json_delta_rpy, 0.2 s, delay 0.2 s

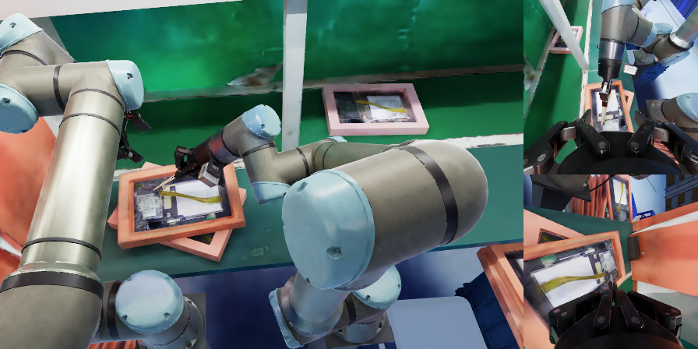R 334 179 166, 17 70 -70, 16 68 72, 3. L 308 232 314, -3 -45 -89, -100 6 0, 87. Camera -260 25 942, 59 -6 -80, -10 -100 0

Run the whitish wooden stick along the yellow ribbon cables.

{"right": {"position": {"x": -2.2, "y": -9.8, "z": -4.1}, "grip": 0.00}}
